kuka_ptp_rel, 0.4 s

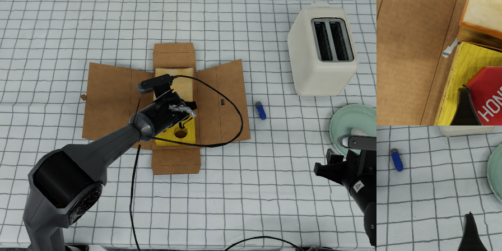R joints -7 40 -34 3 43 -1, 216 -317 191, 71 -6 -71, -9 -100 0, 36. L joints -40 113 -82 23 52 -74, 370 69 60, 35 10 -93, 33 -94 2, 43. Camera -2 7 857, 39 1 -92, 1 -100 0

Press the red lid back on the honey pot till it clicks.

R: GRIP(36.3)
L: PTP_REL {A1 0.03, A2 0.03, A3 -0.90, A4 -0.16, A5 0.30, A6 0.37}
L: GRIP(0.0)
